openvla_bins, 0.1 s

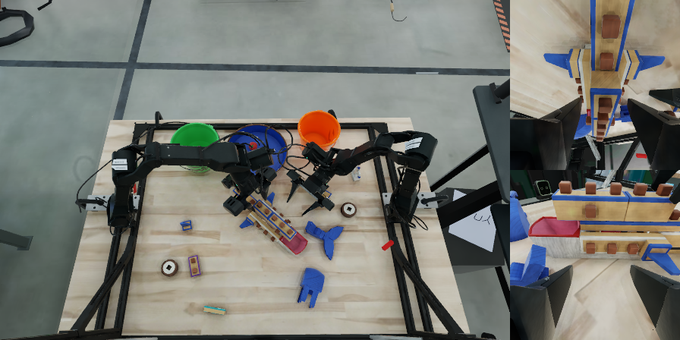R 141 123 1019, -63 77 11, -72 -63 28, 63. L 13 109 961, 37 68 64, 68 -66 32, 49. Camera 1021, -2 -43 -90

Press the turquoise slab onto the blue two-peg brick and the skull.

128 128 128 128 128 128 200 128 122 116 128 128 128 167
